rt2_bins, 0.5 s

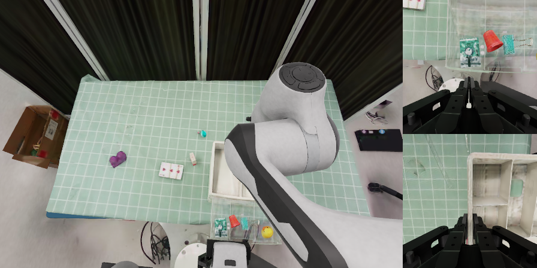R 442 -116 244, 0 0 -100, -100 -2 0, 7. L 149 -44 177, 29 1 -96, 2 -100 0, 1. Camera 218 20 842, 38 3 -93, 10 -100 1

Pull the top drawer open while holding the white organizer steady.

0 128 128 128 129 129 128 117 124 110 147 120 144 107 134
